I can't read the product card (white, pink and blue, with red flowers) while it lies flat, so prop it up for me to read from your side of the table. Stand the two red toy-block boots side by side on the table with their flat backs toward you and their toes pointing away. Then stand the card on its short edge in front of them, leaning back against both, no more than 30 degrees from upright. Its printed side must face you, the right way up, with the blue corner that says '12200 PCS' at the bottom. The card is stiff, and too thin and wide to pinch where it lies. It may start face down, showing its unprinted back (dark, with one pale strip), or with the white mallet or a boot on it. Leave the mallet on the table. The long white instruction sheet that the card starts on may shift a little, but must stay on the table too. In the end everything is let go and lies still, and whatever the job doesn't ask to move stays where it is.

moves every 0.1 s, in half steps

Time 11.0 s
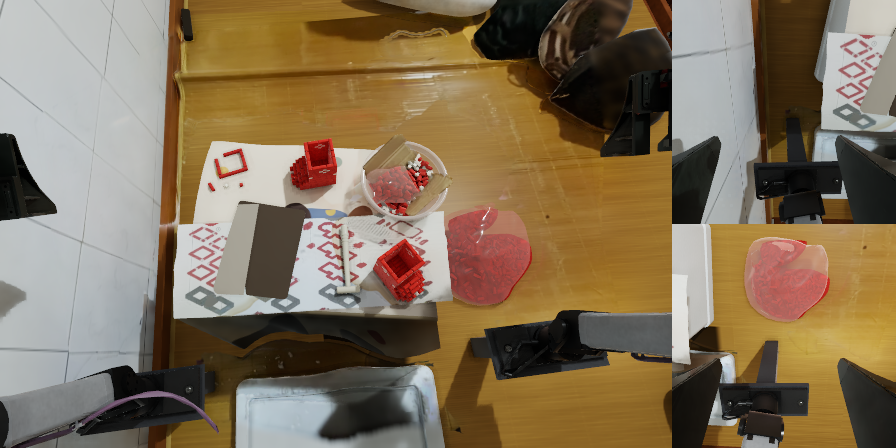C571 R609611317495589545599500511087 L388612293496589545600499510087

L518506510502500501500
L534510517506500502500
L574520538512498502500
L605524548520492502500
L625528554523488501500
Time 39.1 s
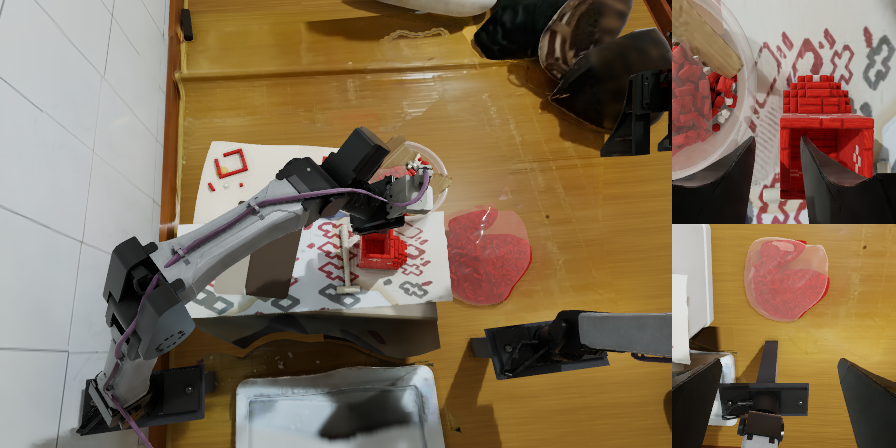C571 R609611317495589545599500511087 L526661304571570496494501400034

L490526491496500505500
L490526491496500505500
L490526491496500505500
L490526491496500505500
L492520493
L495512496
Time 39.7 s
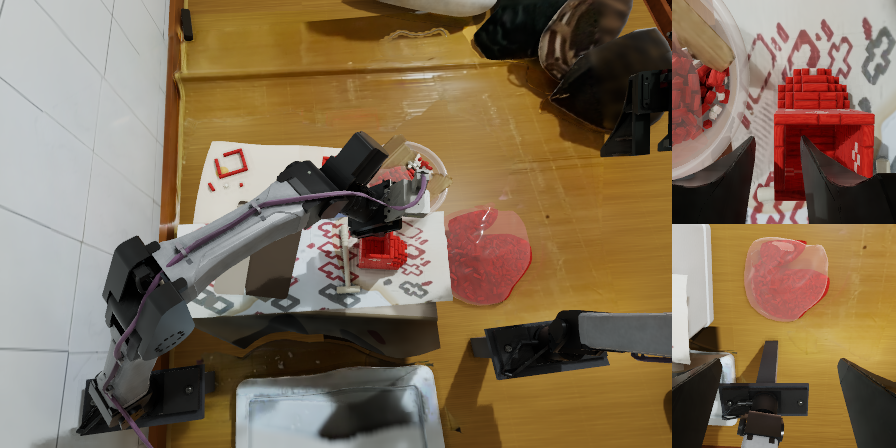C571 R609611317495589545599500511087 L524664303570572495494499400034

L498506499
hold
hold
hold
L500500500500500500466
L500500500500500500466
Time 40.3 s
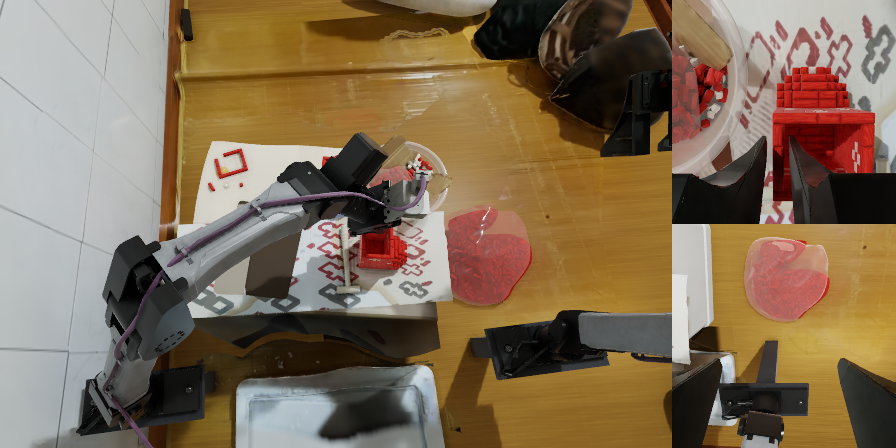C571 R609611317495589545599500511087 L524664302570572495494499400012

L500500500500500500484
L500500500500500500493
L500500500500500500493
L500500500500500500493
L503480503503500499493
L508462509504500495493
L500432508504498495493
L491406508502496492493
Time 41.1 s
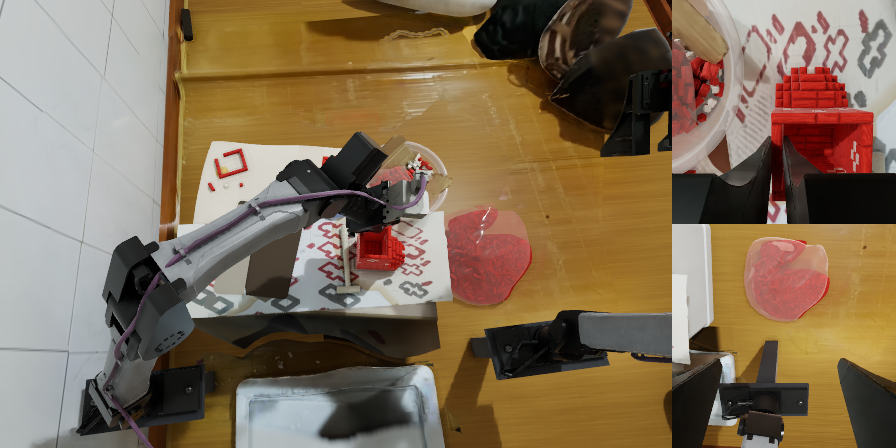C571 R609611317495589545599500511087 L523663302567574494494497400008

L464382508500488487493
L438362504497482484493
L408364492492474485493
L391386478485468489493
L384418474482458492493
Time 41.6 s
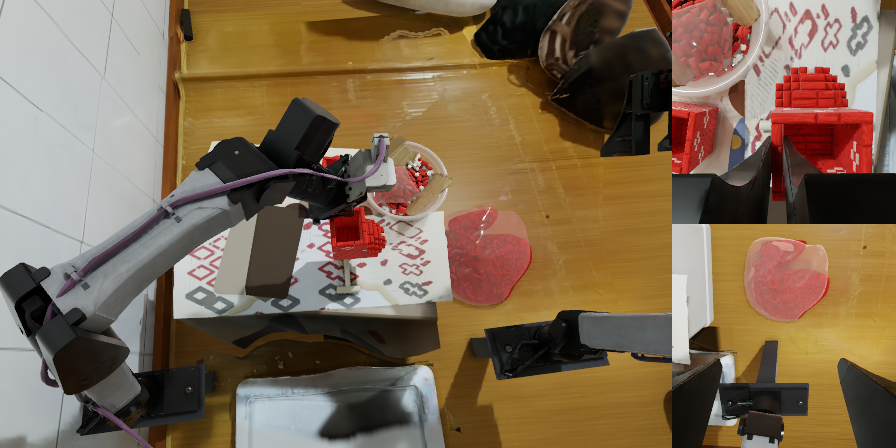C571 R609611317495589545599500511087 L505640302571570505510497400008

L380436475482450496493
L380450489488436498493
L379456506492424500493
L390472530497414501493
L398484550499408502493
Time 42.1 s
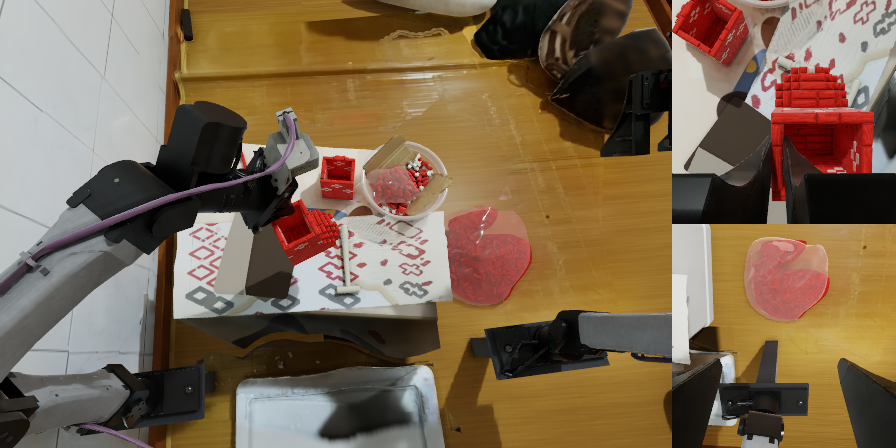C571 R609611317495589545599500511087 L481631302564570533549495413008

L415500572501404503493
L422510587504400501493
L440526603504400501493
L450542612504400501493
L470574621497408501493
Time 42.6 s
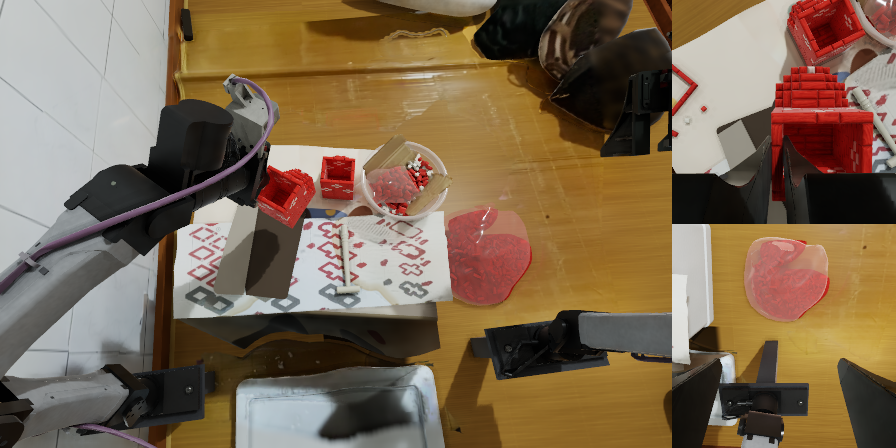C571 R609611317495589545599500511087 L469634318535569564588499453008

L486594625495416503493
L501594616497430501493
L513588605501440498493
L513576579503456497493
L510568560505468497493
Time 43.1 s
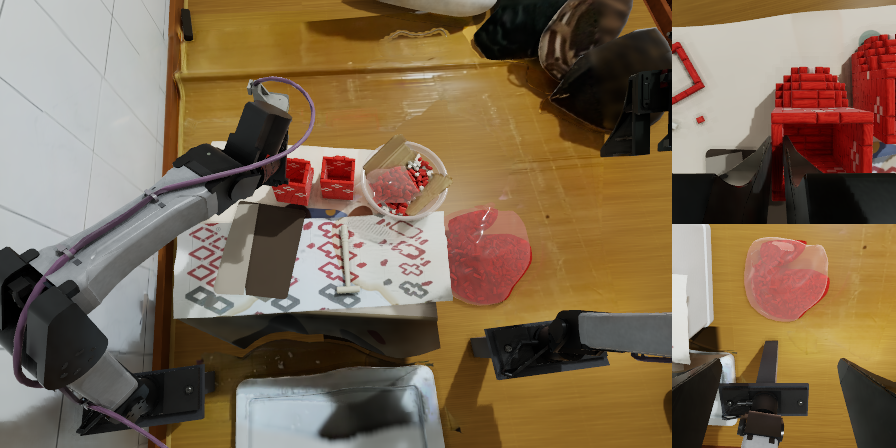C571 R609611317495589545599500511087 L470658335508574567599502486008

L505546537505478497493
L502534526505486497493
L501524517503490497493
L499528510500492500493
L494532505497492503493
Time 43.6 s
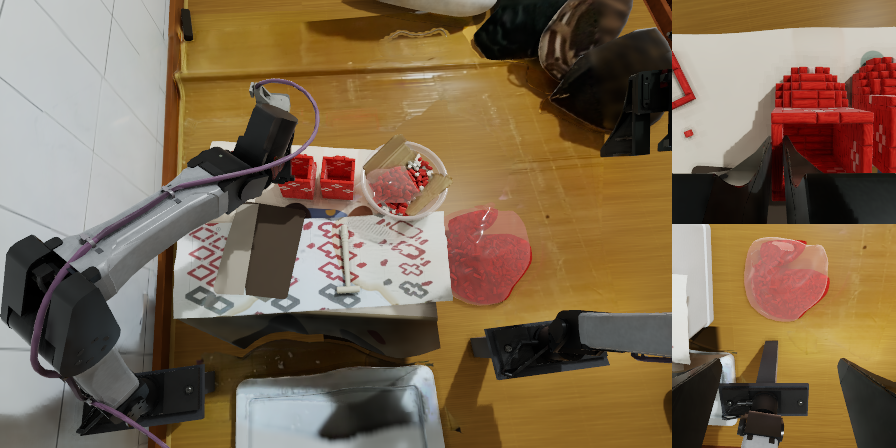C571 R609611317495589545599500511087 L471660338507571570600500490008

L494530506497492503493
L494528506497492503493
L496528507497492501493
L496526507497492501493
L496526505497492503493
L494522505499494504493
L496508505
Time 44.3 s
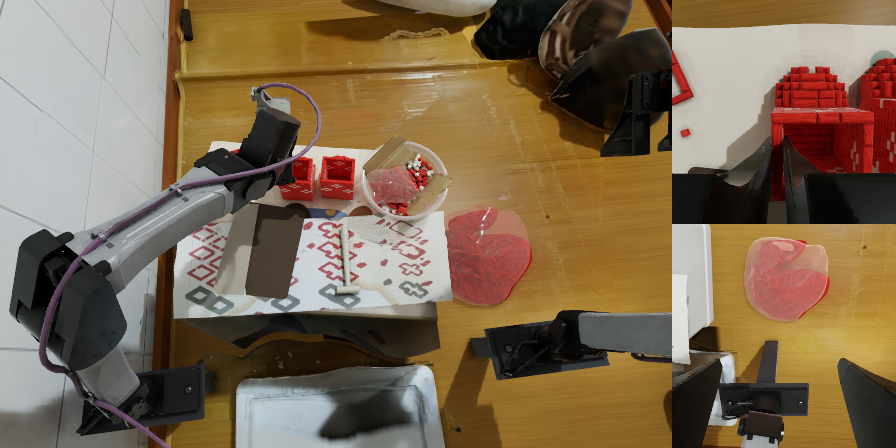C571 R609611317495589545599500511087 L470664338504572569600501494008

hold
hold
hold
hold
L502502501500500500527
L502502501500502500527
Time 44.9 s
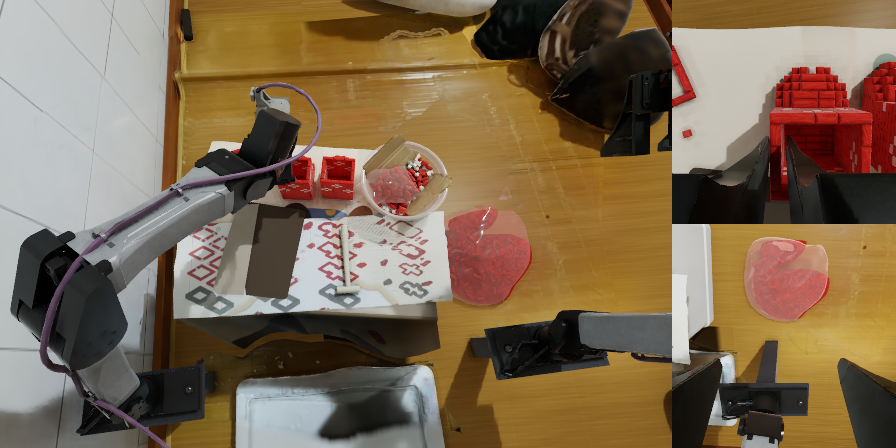C571 R609611317495589545599500511087 L470664339503572570600501495012

L502500501500502500521
hold
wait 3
R482510496 L505480504501502498500
R464518493502496501500 L510460509504502495500
R423540484502494501500 L510434509504502495500
